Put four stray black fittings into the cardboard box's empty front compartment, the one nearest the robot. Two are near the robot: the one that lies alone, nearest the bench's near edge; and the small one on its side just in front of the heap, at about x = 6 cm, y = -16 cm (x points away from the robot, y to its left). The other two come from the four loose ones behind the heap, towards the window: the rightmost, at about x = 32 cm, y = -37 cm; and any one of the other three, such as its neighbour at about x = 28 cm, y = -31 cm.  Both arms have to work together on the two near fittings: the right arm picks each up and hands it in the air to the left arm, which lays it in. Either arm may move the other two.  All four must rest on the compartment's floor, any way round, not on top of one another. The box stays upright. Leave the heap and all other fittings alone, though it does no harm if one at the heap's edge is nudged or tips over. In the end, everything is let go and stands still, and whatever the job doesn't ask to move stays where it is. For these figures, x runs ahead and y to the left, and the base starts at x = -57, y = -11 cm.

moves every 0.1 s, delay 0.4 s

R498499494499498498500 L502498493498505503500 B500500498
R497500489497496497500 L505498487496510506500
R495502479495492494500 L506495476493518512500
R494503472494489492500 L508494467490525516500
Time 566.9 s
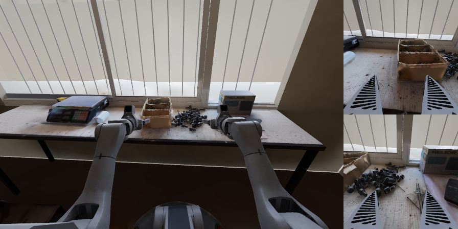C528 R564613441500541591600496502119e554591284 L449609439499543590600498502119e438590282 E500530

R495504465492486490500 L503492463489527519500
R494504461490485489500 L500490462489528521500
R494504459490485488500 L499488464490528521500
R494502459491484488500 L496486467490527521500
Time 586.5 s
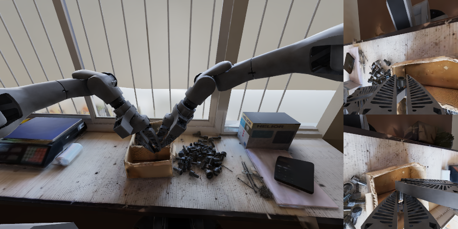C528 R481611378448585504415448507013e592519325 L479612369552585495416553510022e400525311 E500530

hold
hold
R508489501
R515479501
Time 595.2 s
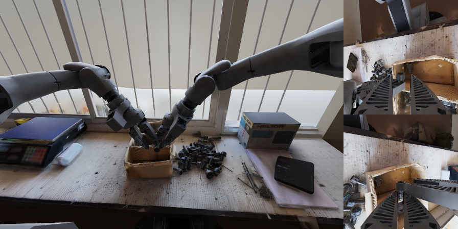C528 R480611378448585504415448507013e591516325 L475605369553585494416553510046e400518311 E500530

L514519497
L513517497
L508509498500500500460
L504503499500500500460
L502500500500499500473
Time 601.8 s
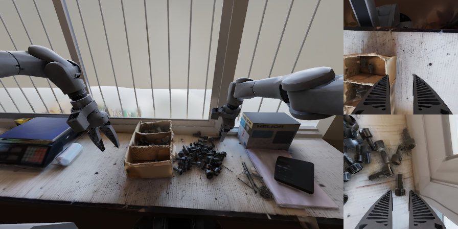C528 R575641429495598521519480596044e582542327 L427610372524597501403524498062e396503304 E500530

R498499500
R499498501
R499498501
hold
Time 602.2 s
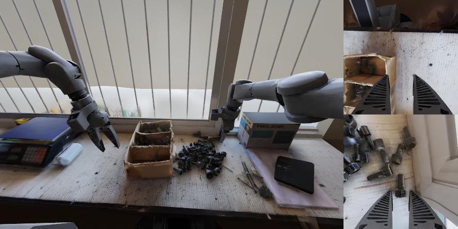C528 R575642429495598521519480596044e581544327 L427610371525597501403525498062e396503304 E500530

hold
hold
R499500500500500500460
R500500500500500500460
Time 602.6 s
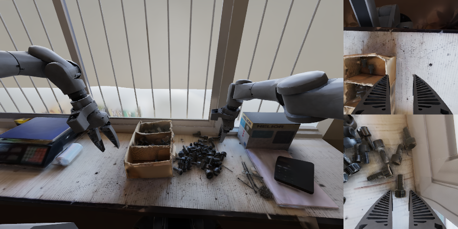C528 R575642429495598521519480596044e580544327 L427610371524597501403524498062e396503304 E500530

R500500500500500500473
R500500500500500500473
R500500500500500500473
R500487497
R500473494
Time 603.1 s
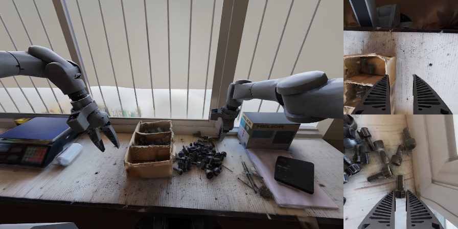C528 R574642429495598521519480596028e581544327 L427610371524597501403524498062e396503304 E500530

R487461490501494500490
R471457486503488500490
R457462484504482500490
R452469483504480500490
R446473482503479500490
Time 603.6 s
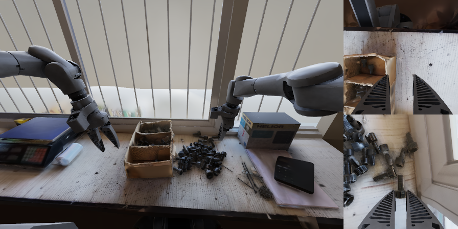C528 R572637426494598520516482597028e586538326 L427610371524597501403524498062e396503304 E500530

R445474482503478500490
R445475482503478500490e502491499
R444476480503478501490e499494500
R444483477502478501490
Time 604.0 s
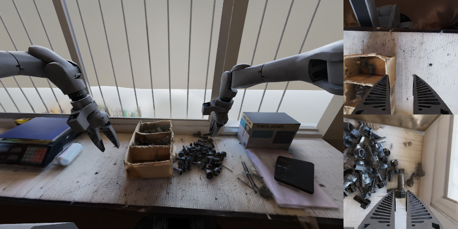C528 R554625418489597521492478597028e595525324 L427610371524597501403524498062e396503304 E500530

R444485477503478500490
R439486479503477500490
R438489478503477501490
R438494477503477501490
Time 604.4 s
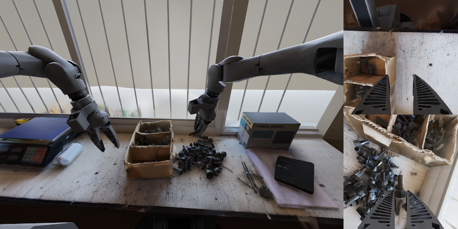C528 R531616411482596520462474589028e594521324 L427610371524597501403524498062e396503304 E500530

R438498477503478500490
R438502477503478500490e471511510
R438504477502478500490e468515510
R440509474501478500490
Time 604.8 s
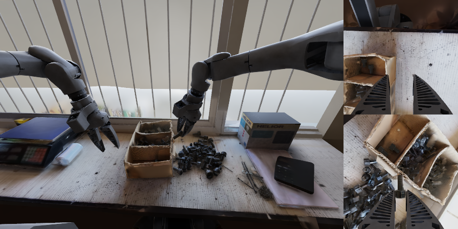C528 R507611401475595517437471572028e588519327 L427610371524597501403524498062e396503304 E500530

R439507474502477500490
R442505475502479501490
R445505477502480501490
R461504484501486500490
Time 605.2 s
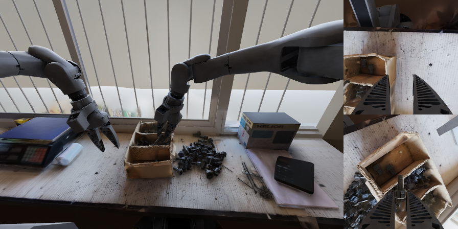C528 R482611393470595512418468547028e576522330 L427610371524597501403524498062e396503304 E500530

R473502489500491500490
R488501495500496500490
R496501498
hold
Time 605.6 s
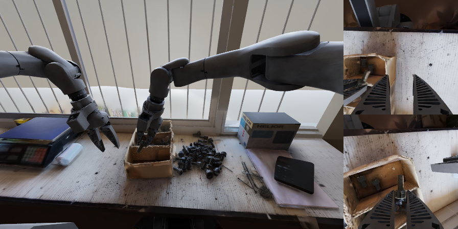C528 R460613384467594506408467521028e562526332 L427610371524597501403524498062e396503304 E500530

hold
R500513500
R500526500
R500544499
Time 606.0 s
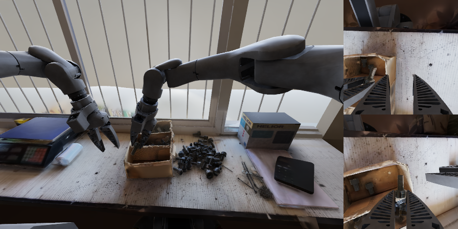C528 R455613382467594504407467516028e556528331 L427610371524597501403524498062e396503304 E500530

R500554499
R500548497
R499537496
R499524498
R499518498
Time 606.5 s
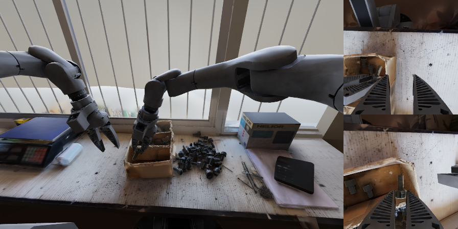C528 R455625382467594505407467516028e555533331 L427610371524597501403524498062e396503304 E500530

R500509499500500500514
R500504499500500500514
R500501500500500500513
hold
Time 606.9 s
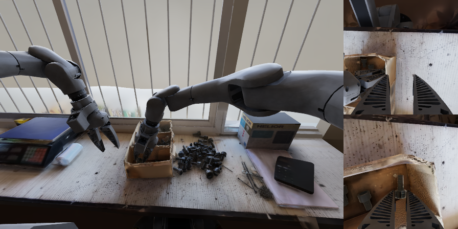C528 R455638382467594505407467516028e553540330 L427610371524597501403524498062e396503304 E500530

hold
hold
hold
hold
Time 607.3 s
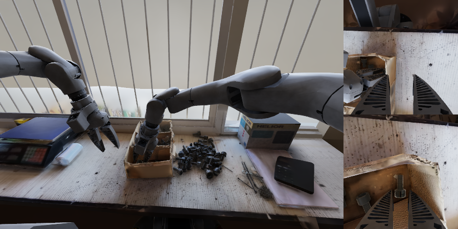C528 R455639381467594504407467516040e553541329 L427610371524597501403524498062e396503304 E500530

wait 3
R500488500
R500476500
R500455502
R501441504
R514441510503500499500
R528447515504499497500
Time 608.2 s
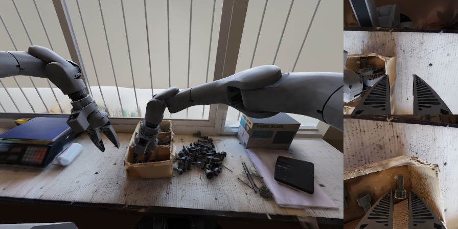C528 R455638381467594504407467516040e553540330 L427610371524597501403524498062e396503304 E500530

R544466521504498496500e525480501
R554483523505496495500e527489499
R561495523505495493500
R561496523504495493500
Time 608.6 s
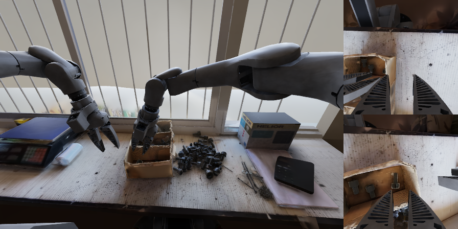C528 R458619382468595505406468515040e558530331 L427610371524597501403524498062e396503304 E500530

R561496523505495494500
R562495525505496494500
R560496523505496494500
R559498524505496494500
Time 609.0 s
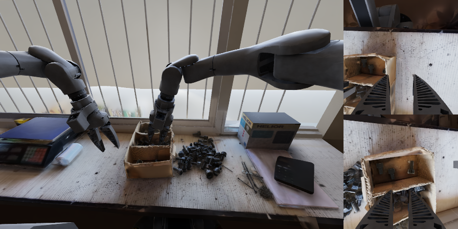C528 R479613390475596508404475507040e568524331 L427610371524597501403524498062e396503304 E500530

R559503523505495494500
R560506523505495494500
R558510521505496494496
R557513521505496494500
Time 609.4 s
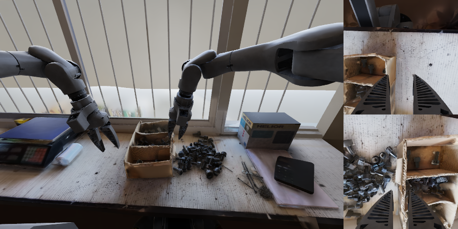C528 R503613399483598513401483498040e577523330 L427610371524597501403524498062e396503304 E500530

R556517520504496494495
R557520518503496494500e510515496
R553520517503496494500
R550521515503497495500
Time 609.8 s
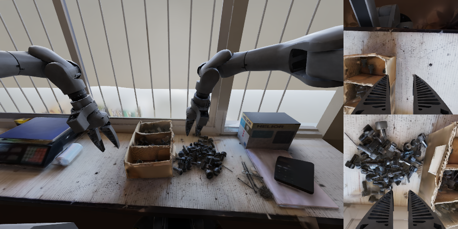C528 R526617409491598520401493490037e584523328 L427610371524597501403524498062e396503304 E500530

R535514511503498496500
R524509506502499497500
R510503503
R503501502
